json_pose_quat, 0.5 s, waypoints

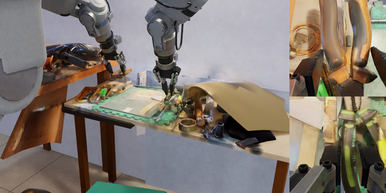R 575 -138 57, 34 4 -94, 12 -99 0, 18. L 637 119 77, 43 -1 -90, 12 -99 6, 51. Camera -412 -573 474, 82 44 -37, 48 -88 0
{"right": {"position": [0.575, -0.138, 0.057], "rotation": [0.010, -0.983, -0.060, -0.172], "gripper": 0.018}, "left": {"position": [0.637, 0.119, 0.077], "rotation": [0.019, 0.973, 0.064, 0.219], "gripper": 0.051}}

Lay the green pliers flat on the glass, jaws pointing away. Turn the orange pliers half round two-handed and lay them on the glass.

{"right": {"position": [0.576, -0.125, 0.075], "rotation": [0.012, -0.982, -0.063, -0.176], "gripper": 0.000}, "left": {"position": [0.638, 0.118, 0.079], "rotation": [0.020, 0.973, 0.064, 0.221], "gripper": 0.009}}
